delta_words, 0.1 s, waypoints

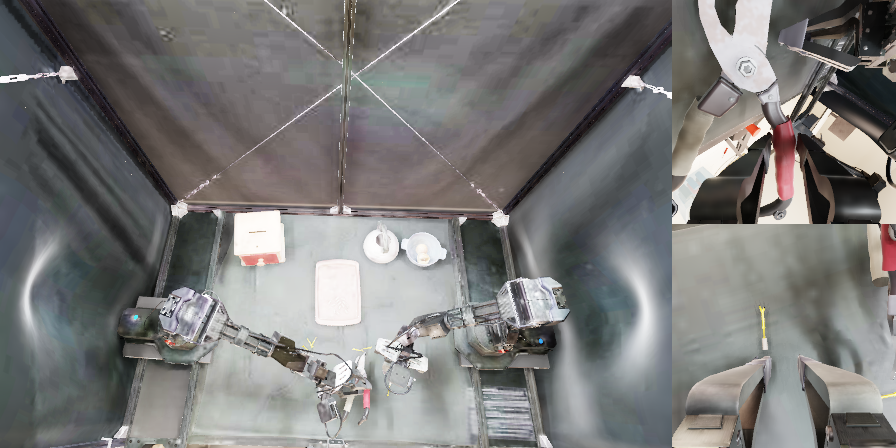R 179 1203 93, -26 85 -46, -93 -8 37, 20. L 101 1137 46, 82 49 -30, 57 -76 33, 19. Camera 1247, 2 90 44, 100 -2 0

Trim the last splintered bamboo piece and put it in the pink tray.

R right 8 down 3 near 3 ccw 1 tipright 1 open 1 L right 0 tipaway 0 close 19
